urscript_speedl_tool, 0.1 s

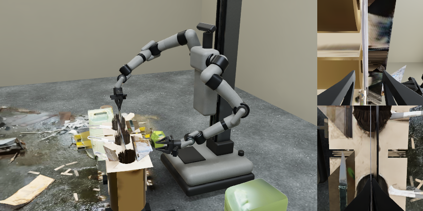R -243 700 1848, 9 93 -37, -98 0 -22, 2. L -7 843 1637, -99 -1 -14, 1 -100 0, 38. Camera 854, 0 34 94, 100 0 0

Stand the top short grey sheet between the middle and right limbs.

speedl(in_tool([0.023, 0.005, 0.012, -0.02, 0.03, -0.06]), a=5) # right
rq_move(255) # right
speedl(in_tool([0.000, 0.000, 0.000, 0.00, 0.00, 0.00]), a=5) # left
rq_move(146) # left
